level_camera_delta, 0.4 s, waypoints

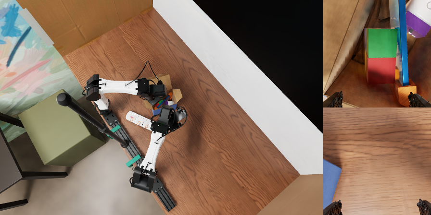R 104 1155 300, 52 78 35, 54 3 -84, 58. L -30 1179 434, 19 97 15, 63 0 -77, 48. Camera 1349, 1 95 31, 100 -1 0

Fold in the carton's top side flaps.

R500499502500500501501 L499497501500499499501
